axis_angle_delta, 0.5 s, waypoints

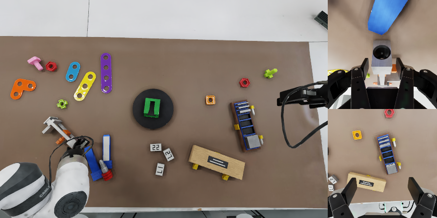R 544 -358 333, 0 1 -100, -8 -100 -1, 88. L 421 374 53, 39 43 -81, -75 66 0, 54. Camera 459 9 765, 16 -2 -99, 0 -100 2

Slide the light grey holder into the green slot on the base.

left position: 0.1 -0.1 -0.2; rotation: -0.40 0.83 0.38 0.3; gripper: 5.5
